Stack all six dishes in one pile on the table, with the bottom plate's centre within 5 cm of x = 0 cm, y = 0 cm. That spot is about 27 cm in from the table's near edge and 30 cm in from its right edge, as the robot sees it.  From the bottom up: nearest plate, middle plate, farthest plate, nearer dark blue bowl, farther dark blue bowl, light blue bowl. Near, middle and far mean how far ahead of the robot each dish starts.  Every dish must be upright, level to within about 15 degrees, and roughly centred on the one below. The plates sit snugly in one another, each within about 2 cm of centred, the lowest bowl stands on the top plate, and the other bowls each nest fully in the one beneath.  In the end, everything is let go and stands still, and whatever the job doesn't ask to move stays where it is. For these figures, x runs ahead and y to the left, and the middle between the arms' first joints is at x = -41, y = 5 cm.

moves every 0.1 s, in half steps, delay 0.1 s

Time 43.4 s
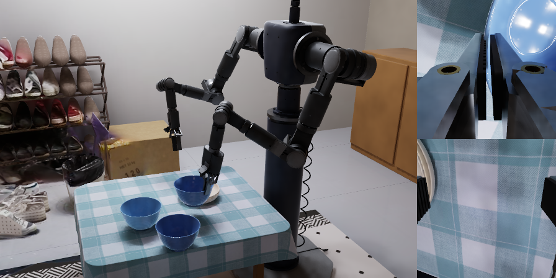C520 R462705758513593465468538587073e512654835 L497703652484597519437476574003e581659635

L516486625e497500525
L515494616
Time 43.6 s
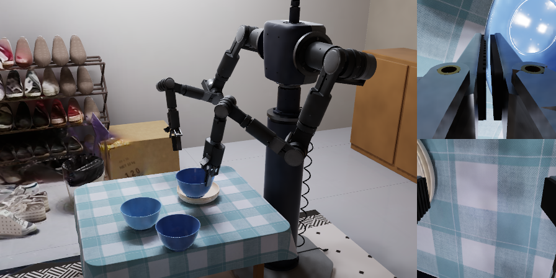C520 R462705758513593465468538587073e512654835 L499701665485597519437475573003e581659640

L516500610
L515504605e494496523
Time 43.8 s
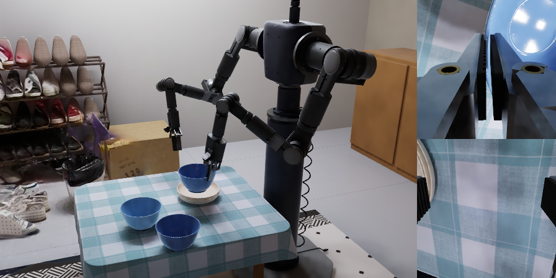C520 R462705758513593465468538587073e512654835 L501701676485597519437476574003e581659644

L511514574e490498492
L506520543
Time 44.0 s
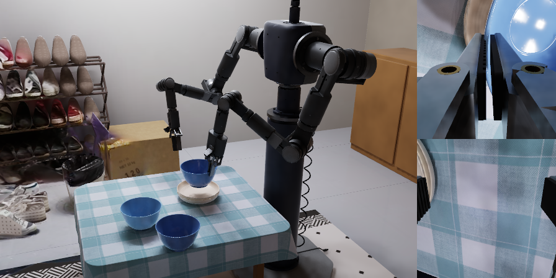C520 R462705758513593465468538587073e512654835 L502701687485597520437475574003e581659646

L503514516
L502502505e495498490
